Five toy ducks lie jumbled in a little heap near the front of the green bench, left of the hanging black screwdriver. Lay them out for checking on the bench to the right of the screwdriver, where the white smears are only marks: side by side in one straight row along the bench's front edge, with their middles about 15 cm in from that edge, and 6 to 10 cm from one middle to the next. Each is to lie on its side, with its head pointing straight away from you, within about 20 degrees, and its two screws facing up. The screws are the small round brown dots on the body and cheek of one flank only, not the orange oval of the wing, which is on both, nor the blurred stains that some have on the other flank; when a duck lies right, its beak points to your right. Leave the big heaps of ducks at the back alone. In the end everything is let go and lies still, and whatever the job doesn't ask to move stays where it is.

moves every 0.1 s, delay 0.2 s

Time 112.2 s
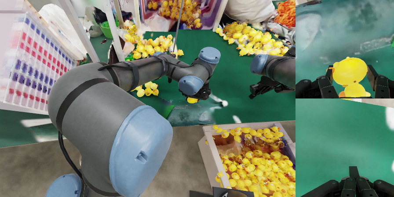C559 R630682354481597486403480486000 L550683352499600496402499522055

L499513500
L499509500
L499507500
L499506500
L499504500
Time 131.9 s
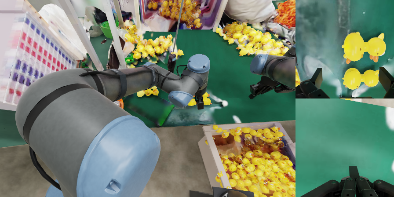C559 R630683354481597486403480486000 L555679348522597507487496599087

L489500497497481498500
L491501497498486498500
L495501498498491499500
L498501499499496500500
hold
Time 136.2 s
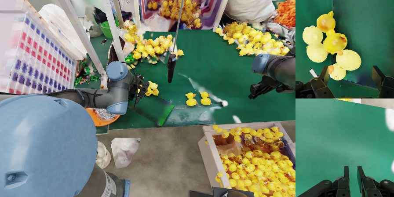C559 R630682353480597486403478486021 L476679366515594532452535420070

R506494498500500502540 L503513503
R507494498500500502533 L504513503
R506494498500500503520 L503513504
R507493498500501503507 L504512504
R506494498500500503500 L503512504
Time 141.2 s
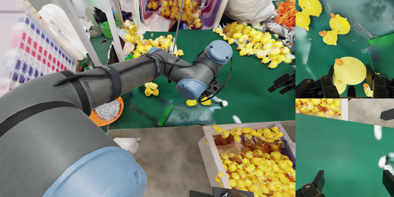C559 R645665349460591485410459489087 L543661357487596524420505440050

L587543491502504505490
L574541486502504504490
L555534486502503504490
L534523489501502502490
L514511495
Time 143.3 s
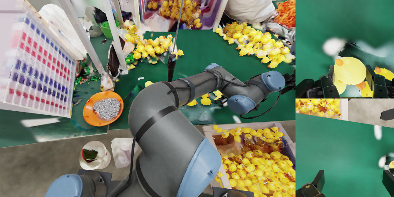C559 R645665349460591485410459489087 L589688354481594529415500447050

L501501501501500500514
L500501500500500500514
L501500500500500500514
L501498500500500500507
L501492500
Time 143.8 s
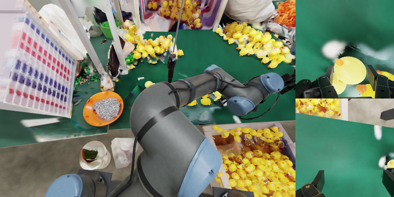C559 R645665349460591485410459489087 L589690354481594529415499447060

L502487498
L504482496
L504483497
L503483498501500499525
L502482499501500499524
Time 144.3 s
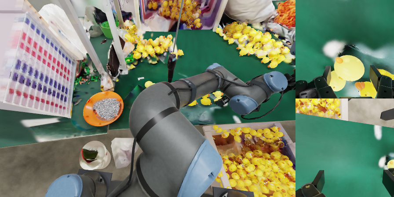C559 R645665349460591485410459489087 L590687353481594529415499447063

L502480499500500499523
L502480499500500500509
L502485499
L502490500
L501495501
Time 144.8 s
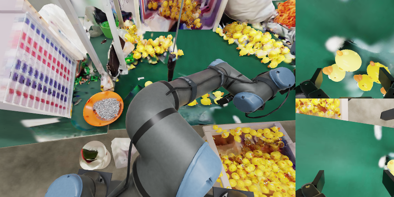C559 R645665349460591485410459489087 L591681351481594529415499447087

L501496501
L500496501
L500496501
L500497501
L500498501
L500498501
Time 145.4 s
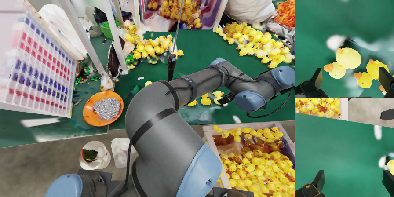C559 R645665349460591485410459489087 L591679351481594529415499447087

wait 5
R504496499
R511489495503501499500
R514486493504501499500
R509490495503501499500
R502497499
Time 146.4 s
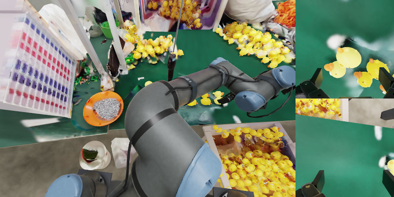C559 R648662347461591488409460489087 L591679351481594529415499447087

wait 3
L497500502
L489500508500503499500
L477501516500506499500
L464501523500509499500
L452501527501511499500
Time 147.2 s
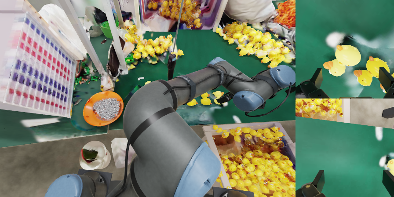C559 R648661347461591488409460489087 L589678353482594530414500449087

L441500528501514499500
L433500526502515499500
L428499521503516500500
L425499515504516500500
L425498508505516501500
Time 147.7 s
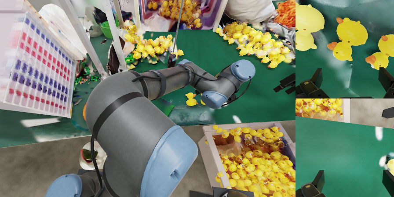C559 R648661347461591488409460489087 L564679364490593535406502467087

L429497502505514502500
L436497497506513503500
L446498495505511502500
L458499494504508502500
L474499495502504501500
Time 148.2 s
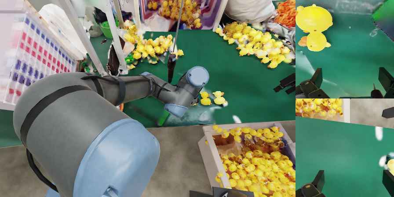C559 R648661347461591488409460489087 L532677366497590544400501490087

L489500497
L497501500
hold
hold
hold
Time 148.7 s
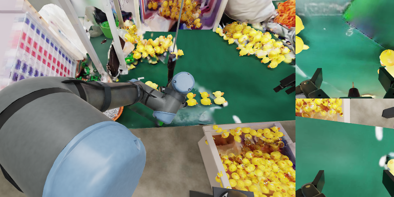C559 R648661347461591488409460489087 L523677364498588547400500496087

L496501501500502501500
L487500505502505502500
L475499509504510504500
L464496512507513505500
L457495512508515507500
L455493510509515508500
L458492507509514508500
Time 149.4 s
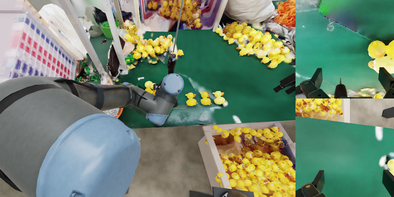C559 R648661347461591488409460489087 L513676368500585552401495509087

L465493504508512507500
L477495502505507505500
L490498500502503503500
L498499500
hold
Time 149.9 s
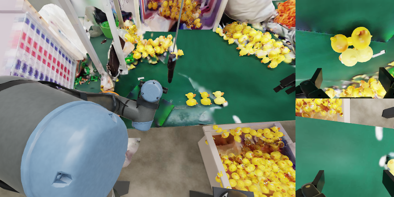C559 R648661347461591488409460489087 L498673370501579561405482525087

hold
hold
L500505502501496498467
L501509505501492497467
L501513507502489496469
L503513507502490496487
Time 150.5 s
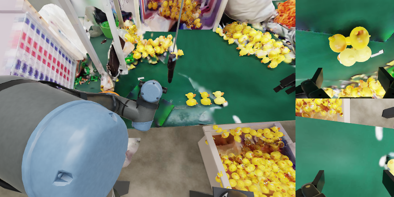C559 R648661347461591488409460489087 L497674371500579562404483522077

L502514508501494497500
L502513509
L501513509
L499512509
L499511508
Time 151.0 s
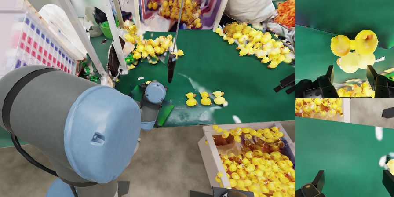C559 R648661347461591488409460489087 L498679375497578563402487512055

L499508506
L500506505
L500506504
L500505503
L500504502
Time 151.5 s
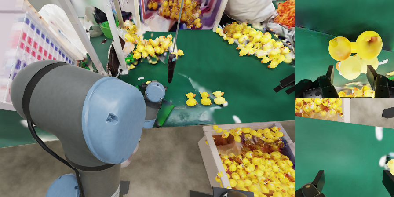C559 R648661347461591488409460489087 L498683378497578563402487512055

L500502502500500500460
L499502502500500500460
L499501501500500500460
L500500500500500500464
L500494500500500500464
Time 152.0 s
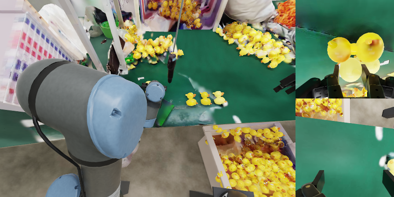C559 R648661347461591488409460489087 L498684379497577563402487512036

L500488500500500500464
L500483500
L500483500
L500484500
L500490500
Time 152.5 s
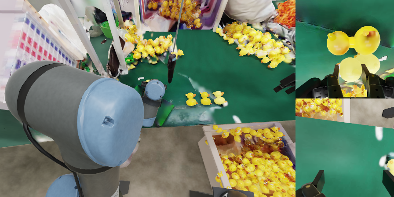C559 R648661347461591488409460489087 L498680379497578563402487512036

L500496500
hold
hold
L500497498499498498490
L500491493498495493490
L500482485495490485490
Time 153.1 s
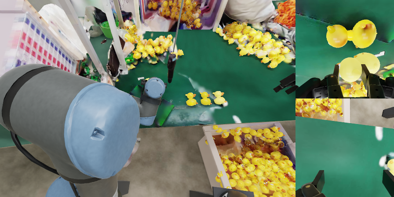C559 R648661347461591488409460489087 L498677378497578563402487511036

L499476477492485480490
L499471470489482476490
L499471466489481476490
L499474466489482478490
L500480471491485482490
